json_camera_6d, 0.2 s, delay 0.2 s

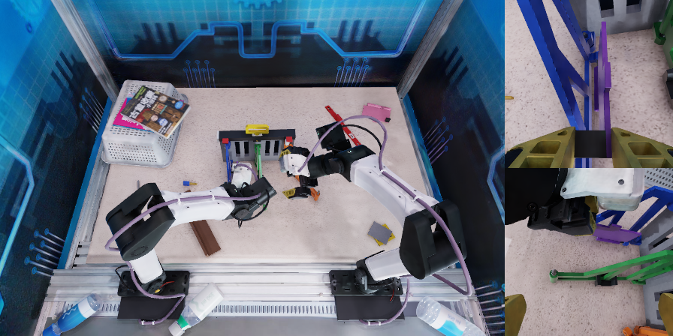R 93 22 896, -77 24 60, -10 -96 25, 89. L -56 61 985, -17 -27 95, 98 7 19, 22. Camera 970, -1 -49 -87
{"right": {"position": [0.093, 0.022, 0.896], "rotation": [-0.633, -0.130, -0.763, -0.103, -0.963, 0.249], "gripper": 0.089}, "left": {"position": [-0.056, 0.061, 0.985], "rotation": [0.122, -0.961, -0.248, 0.979, 0.074, 0.191], "gripper": 0.022}}

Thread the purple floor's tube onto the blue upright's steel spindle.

{"right": {"position": [0.093, 0.022, 0.896], "rotation": [-0.634, -0.130, -0.762, -0.103, -0.963, 0.250], "gripper": 0.090}, "left": {"position": [-0.052, 0.051, 0.989], "rotation": [0.106, -0.959, -0.264, 0.979, 0.054, 0.194], "gripper": 0.019}}
